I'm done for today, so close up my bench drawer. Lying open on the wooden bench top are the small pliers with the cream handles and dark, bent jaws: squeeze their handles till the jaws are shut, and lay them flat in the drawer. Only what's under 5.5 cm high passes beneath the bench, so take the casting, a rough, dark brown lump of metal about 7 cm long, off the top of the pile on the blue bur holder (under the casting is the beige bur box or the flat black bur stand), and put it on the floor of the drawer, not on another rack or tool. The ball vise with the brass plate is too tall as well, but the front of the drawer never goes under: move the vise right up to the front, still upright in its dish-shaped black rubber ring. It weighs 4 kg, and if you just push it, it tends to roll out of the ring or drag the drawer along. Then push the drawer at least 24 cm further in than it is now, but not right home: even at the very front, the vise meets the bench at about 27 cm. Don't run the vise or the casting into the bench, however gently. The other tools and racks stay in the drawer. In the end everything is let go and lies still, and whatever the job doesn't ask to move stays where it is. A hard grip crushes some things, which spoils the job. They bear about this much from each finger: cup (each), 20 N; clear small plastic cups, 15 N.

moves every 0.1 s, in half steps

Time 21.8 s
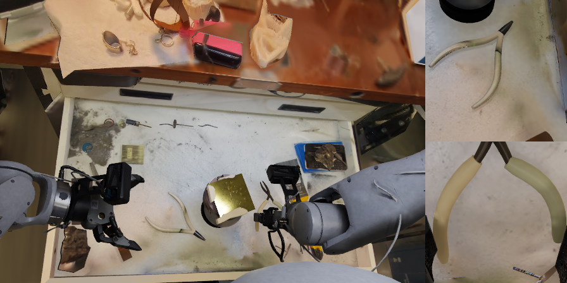C566 R588709277500599516600499504086e627579288 L510679274591540494503479402121e424608222

R500514492e474502505
R500512494e471498506
R501510498
R501514498
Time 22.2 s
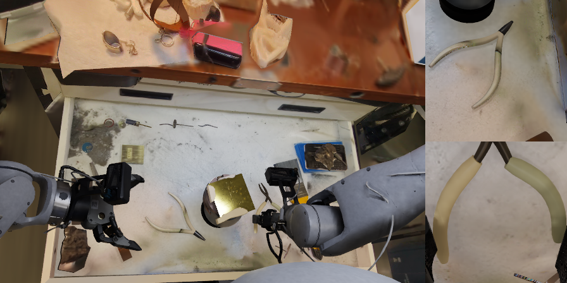C566 R588711277500599516600499504086e623580289 L510679274591540494503479402121e424608222

R501516496
R501512496e478504504
R500506494500500500518e474496503
R501504496500498500518
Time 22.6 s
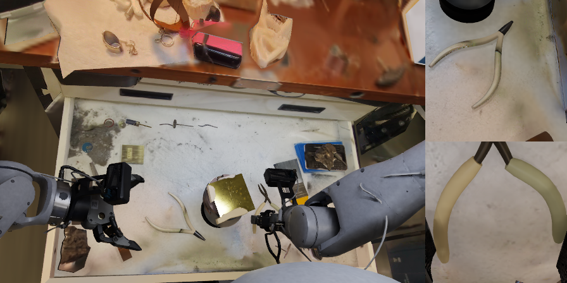C566 R588713276500599517600500504094e621580290 L510679274591540494503479402121e424608222

R501504496500500500515
hold
R499502496
hold
